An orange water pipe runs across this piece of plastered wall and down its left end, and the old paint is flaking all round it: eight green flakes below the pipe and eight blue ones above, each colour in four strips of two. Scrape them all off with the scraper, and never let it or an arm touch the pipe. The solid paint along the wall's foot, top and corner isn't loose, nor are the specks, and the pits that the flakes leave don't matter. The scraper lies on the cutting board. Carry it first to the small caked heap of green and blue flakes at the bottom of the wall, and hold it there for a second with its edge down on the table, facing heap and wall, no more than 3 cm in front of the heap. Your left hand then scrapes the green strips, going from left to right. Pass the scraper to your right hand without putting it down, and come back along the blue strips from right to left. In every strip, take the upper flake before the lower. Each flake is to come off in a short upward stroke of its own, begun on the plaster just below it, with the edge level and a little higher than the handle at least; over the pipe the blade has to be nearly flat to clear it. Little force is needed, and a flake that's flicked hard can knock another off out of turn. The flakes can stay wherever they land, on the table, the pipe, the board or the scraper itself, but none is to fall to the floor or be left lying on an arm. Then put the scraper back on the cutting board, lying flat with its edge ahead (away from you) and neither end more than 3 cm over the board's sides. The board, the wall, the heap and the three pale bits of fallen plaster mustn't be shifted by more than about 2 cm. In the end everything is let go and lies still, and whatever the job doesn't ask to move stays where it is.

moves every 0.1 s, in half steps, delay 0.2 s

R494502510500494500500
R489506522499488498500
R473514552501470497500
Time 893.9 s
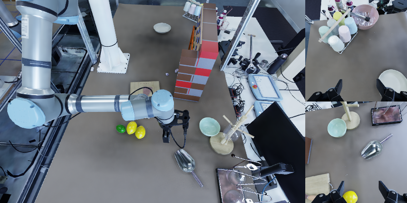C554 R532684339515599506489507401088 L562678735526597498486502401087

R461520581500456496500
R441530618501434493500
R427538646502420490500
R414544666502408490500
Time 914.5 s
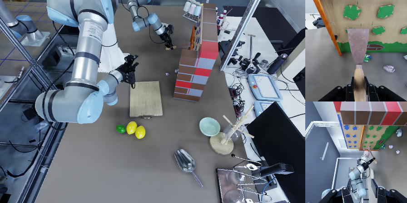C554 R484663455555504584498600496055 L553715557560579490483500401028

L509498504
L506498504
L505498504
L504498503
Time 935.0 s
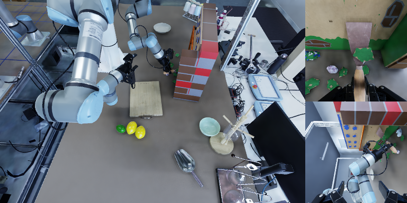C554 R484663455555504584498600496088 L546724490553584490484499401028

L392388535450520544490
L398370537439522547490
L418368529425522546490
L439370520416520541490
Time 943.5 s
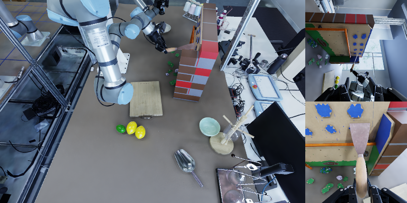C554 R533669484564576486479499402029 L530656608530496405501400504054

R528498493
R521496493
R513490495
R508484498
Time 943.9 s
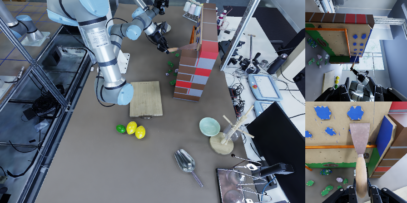C554 R536669483564575487480500402029 L530656608530496405501400504054

R504474500
R502466499
R500466500501500497490
R497470499500500496490
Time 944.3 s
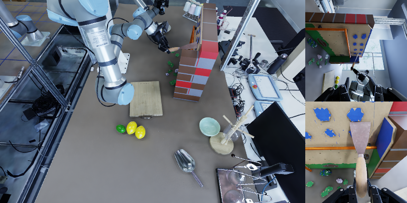C554 R537668483564575487480500402029 L530656608530496405501400504054

R487480502499500494490
R479490504498500492490
R472524507498500492490
R471554508499500494490
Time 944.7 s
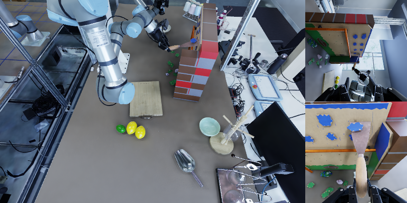C554 R537664483565574487480500402029 L530656608530496405501400504054

R473588509
R477614512501500502490
R485614510502500508490
R491604509504500512490
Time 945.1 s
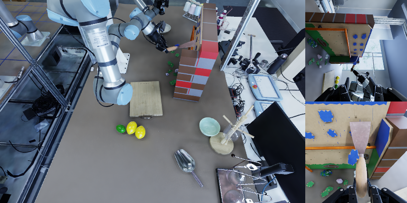C554 R534669484567573486480500402029 L530656608530496405501400504054

R503576505504500512490
R514550502504500512490
R523528497502500508490
R530514493
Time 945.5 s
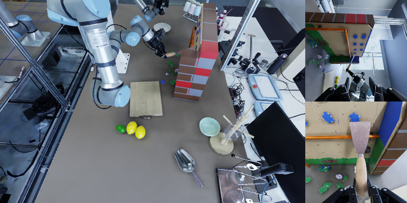C554 R533682485565575487480500402029 L530656608530496405501400504054

R527504495
R523498497
R517490498
R509482500
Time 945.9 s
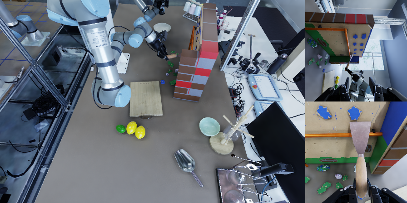C554 R536684485562577487480500402029 L530656608530496405501400504054

R504474500
R502468499
R500468500499500494490
R498472501498500492490
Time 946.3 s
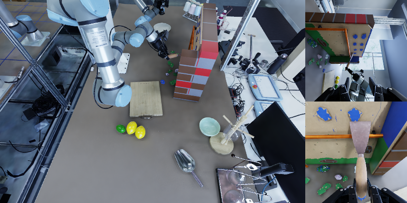C554 R537683485562577487480500402029 L530656608530496405501400504054

R489484501498500487490
R479496504498500487490
R477498521498500487490
R476496537499500489490
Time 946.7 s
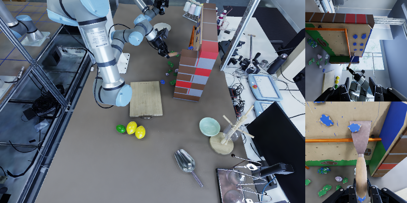C554 R537680485564575487480500402029 L530656608530496405501400504054

R487478570499500494490
R498462600
R507448618501500502490
R511438627501500506490
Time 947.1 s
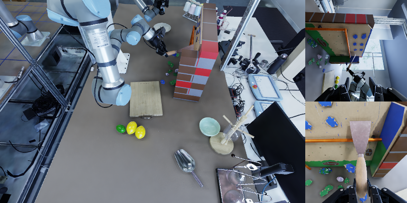C554 R535679489567573486480500402029 L530656608530496405501400504054

R514442610502500508490
R513448590503500510490
R510462558502500508490
R507476535
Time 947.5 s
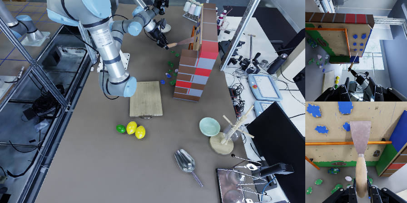C554 R536672503566574487480500402029 L530656608530496405501400504054

R503486519
R502494508
R502496504
hold
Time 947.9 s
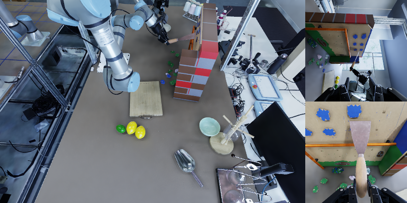C554 R537669508564576487480500402029 L530656608530496405501400504054

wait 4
R508502498500500504490
R516502496500500509490
R525502496500500509490
R529500496500500509490
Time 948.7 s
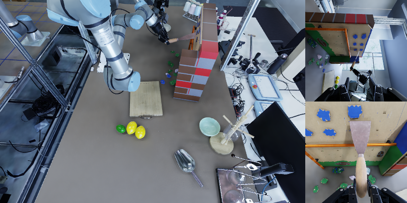C554 R537668509564576487480500402029 L530656608530496405501400504054

R527498495
R521496498
R514488497
R509482500
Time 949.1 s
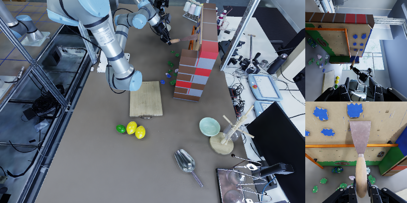C554 R541668508561578487480499402029 L530656608530496405501400504054

R504474500
R502468499501500497490
R500466500500500496490
R498470501499500494490
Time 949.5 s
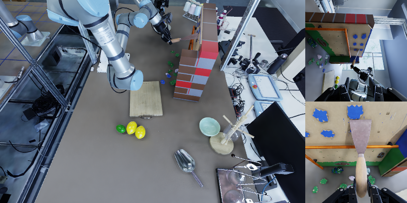C554 R542667508560579487480499402029 L530656608530496405501400504054

R489480501498500492490
R479492504498500492490
R472524507498500492490
R469554509499500494490
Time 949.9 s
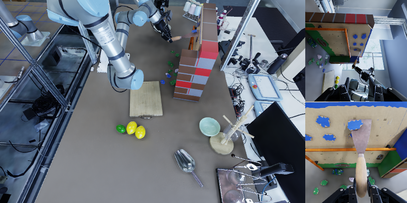C554 R542663508562577487480499402029 L530656608530496405501400504054

R471590510501500497490
R477614512501500502490
R485614510502500508490
R491604509502500513490
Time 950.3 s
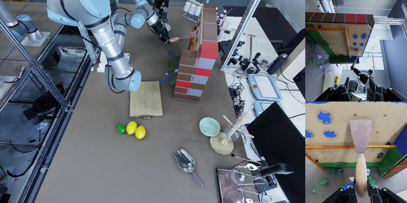C554 R538669509564576486480499402029 L530656608530496405501400504054

R502576504502500513490
R513552500502500513490
R523530497502500508490
R530516493
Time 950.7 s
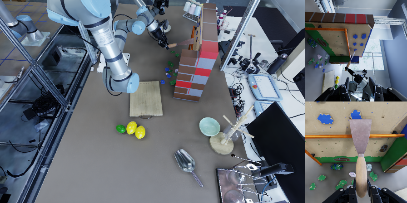C554 R537681510561578487480499402029 L530656608530496405501400504054

R527506495
R524500494
R517490498
R509482500
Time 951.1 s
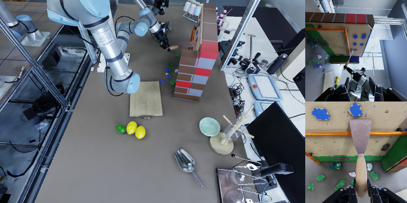C554 R540683509559580487480499402029 L530656608530496405501400504054

R504474500
R502468499499500498490
R500468500499500494490
R498472501500500491490
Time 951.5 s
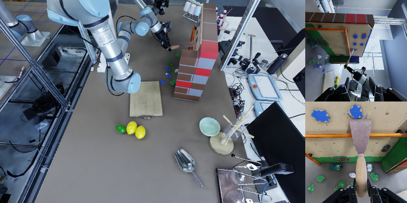C554 R542682509558580487480499402029 L530656608530496405501400504054

R490484503499500489490
R480498506498500487490
R478502523498500487490
R477502539497500490490
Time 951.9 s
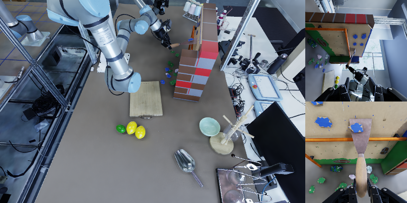C554 R542679509561578487480499402029 L530656608530496405501400504054

R487488576499500494490
R497476607
R505462628501500502490
R511454639501500506490
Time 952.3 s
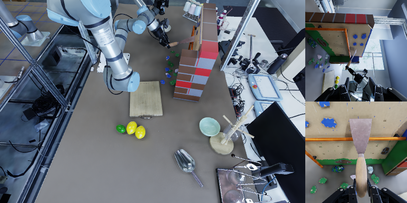C554 R540678514564576486480499402029 L530656608530496405501400504054

R514454619502500508490
R513458599503500510490
R511470564502500508490
R509480538
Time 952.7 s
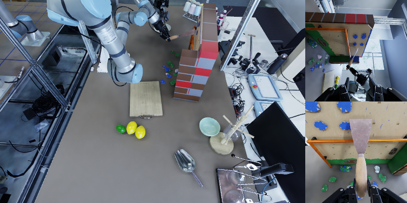C554 R541674529563577487480499402029 L530656608530496405501400504054

R504488521
R503494510
R500496504
hold
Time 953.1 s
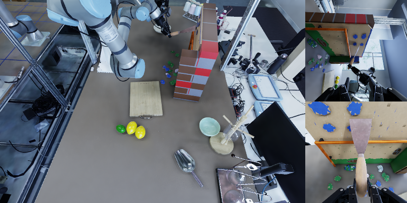C554 R542671535561579487480499402029 L530656608530496405501400504054

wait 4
R510502497500500504490
R518502495501500511490
R526502493501500511490
R531502495500500509490
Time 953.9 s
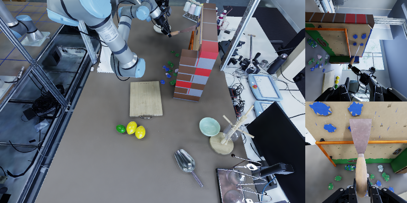C554 R542670535560579487480499402029 L530656608530496405501400504054

R528498497
R521496498
R515490499
R509482500
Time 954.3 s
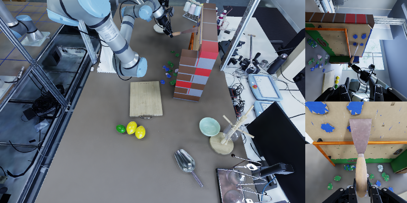C554 R545671535557581487480498402029 L530656608530496405501400504054

R504474500
R504468500
R502466499500500496490
R500468500499500494490
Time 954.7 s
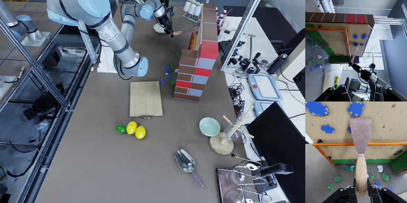C554 R546669535556582487480498402029 L530656608530496405501400504054

R490480503498500492490
R480490506497500490490
R473524509498500492490
R470554511499500494490
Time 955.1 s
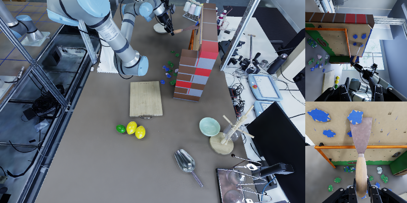C554 R546666534558580486480498402029 L530656608530496405501400504054

R471590510501500497490
R476616510501500502490
R484616508502500508490
R490606507502500513490
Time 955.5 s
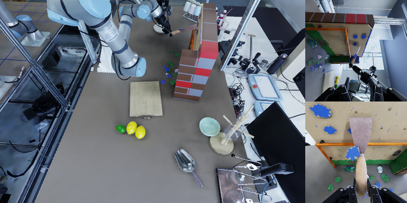C554 R543671536560579486480498402029 L530656608530496405501400504054

R503578505502500513490
R514552502502500513490
R525530496502500508490
R530516493
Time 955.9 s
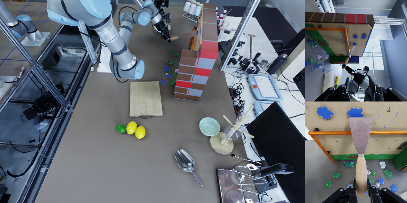C554 R542683537557581487480498402029 L530656608530496405501400504054

R529508494
R524502494
R516492496
R511484499
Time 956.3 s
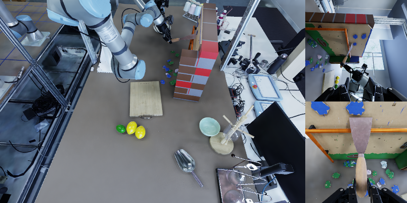C554 R545685536555583487480498402029 L530656608530496405501400504054

R505474502
R503468501
R501468502500500496490
R500472500498500492490
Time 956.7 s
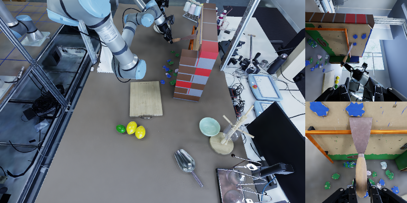C554 R546684536555583487480498402029 L530656608530496405501400504054

R490484503499500489490
R482496505498500487490
R476498524498500487490
R477498539497500490490
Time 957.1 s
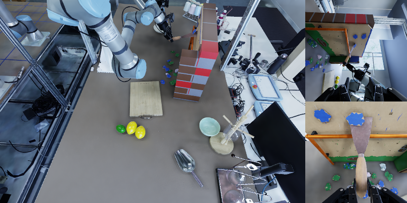C554 R546681536557581487480498402029 L530656608530496405501400504054

R487482576499500494490
R498466609
R508450629501500502490
R513440639501500506490
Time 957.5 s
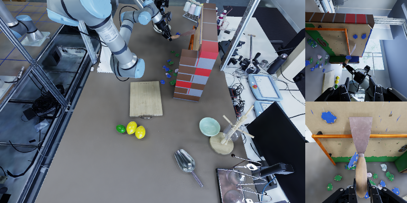C554 R544680540560579486480498402029 L530656608530496405501400504054

R515442621502500508490
R513448599501500511490
R513462565502500508490
R509476538
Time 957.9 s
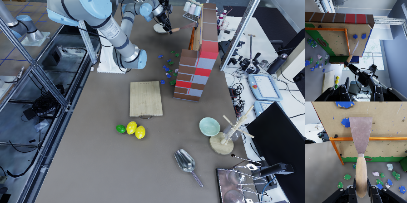C554 R545674556559580487480498402029 L530656608530496405501400504054

R504488521
R503494510
R501496506
R502498504
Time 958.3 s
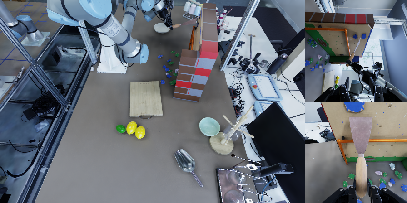C554 R546671562557581487480499402029 L530656608530496405501400504054

hold
hold
hold
hold
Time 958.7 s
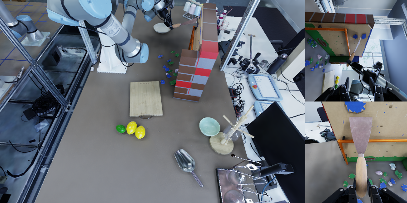C554 R546670562556582487480499402029 L530656608530496405501400504054

R508500498499500503490
R518500495499500507490
R527500495499500507490
R530500493499500507490
R527500495
R521498496
R513490498
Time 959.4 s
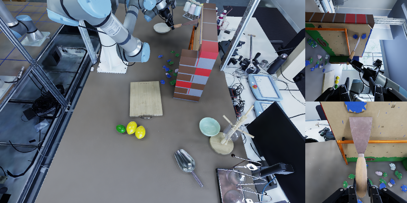C554 R549670562554583487480498402029 L530656608530496405501400504054

R508482498
R504474498
R504468498499500498490
R501466497500500496490
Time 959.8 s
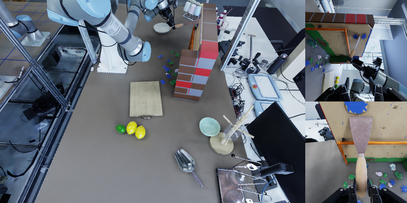C554 R551670562553584487480497402029 L530656608530496405501400504054

R499468498499500494490
R489480501498500492490
R479492504499500489490
R471526506498500492490
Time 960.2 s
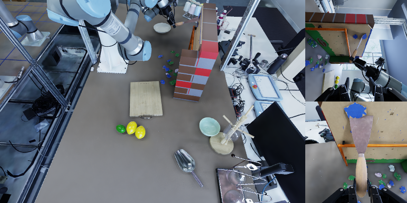C554 R551666561554583487480497402029 L530656608530496405501400504054

R468556503499500494490
R470592498499500498490
R473618496501500502490
R481616494502500508490
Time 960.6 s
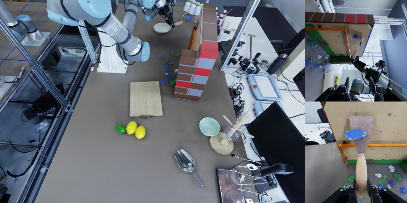C554 R549667562557581486480498402029 L530656608530496405501400504054

R487608493502500513490
R501580493502500513490
R512554492502500513490
R522532491500500509490
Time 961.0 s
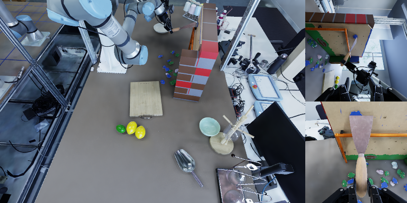C554 R546680562555582487480498402029 L530656608530496405501400504054

R529518490
R527508491
R523502493
R516490496
